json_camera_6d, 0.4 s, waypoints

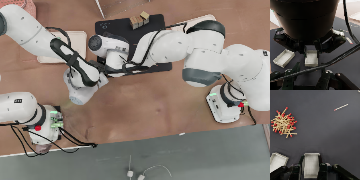R -125 -212 1107, 14 -3 99, 90 41 -12, 34. L -150 -165 1082, 38 -63 68, 90 42 -12, 50. Camera 1040, -1 -25 -97
{"right": {"position": [-0.125, -0.212, 1.107], "rotation": [0.405, -0.910, -0.087, 0.903, 0.413, -0.116], "gripper": 0.034}, "left": {"position": [-0.150, -0.165, 1.082], "rotation": [0.209, -0.654, -0.727, 0.901, 0.418, -0.117], "gripper": 0.050}}

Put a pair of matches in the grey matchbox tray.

{"right": {"position": [-0.115, -0.218, 1.083], "rotation": [0.407, -0.910, -0.085, 0.903, 0.415, -0.116], "gripper": 0.046}, "left": {"position": [-0.150, -0.166, 1.082], "rotation": [0.206, -0.658, -0.724, 0.905, 0.409, -0.114], "gripper": 0.050}}
